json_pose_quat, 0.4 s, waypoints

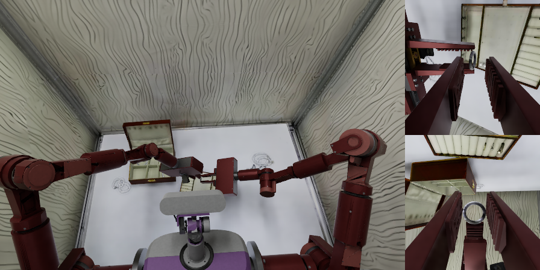R 370 -38 145, 13 86 -50, -99 14 -1, 21. L 374 -3 180, -7 -50 -87, 13 86 -50, 19. Camera 52 -20 1142, 48 -2 -87, -6 -100 -1
{"right": {"position": [0.370, -0.038, 0.145], "rotation": [0.380, -0.569, 0.654, 0.323], "gripper": 0.021}, "left": {"position": [0.374, -0.003, 0.180], "rotation": [0.016, -0.069, -0.963, 0.258], "gripper": 0.019}}

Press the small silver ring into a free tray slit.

{"right": {"position": [0.368, -0.038, 0.144], "rotation": [0.378, -0.569, 0.655, 0.324], "gripper": 0.017}, "left": {"position": [0.374, -0.008, 0.172], "rotation": [0.017, -0.070, -0.963, 0.260]}}
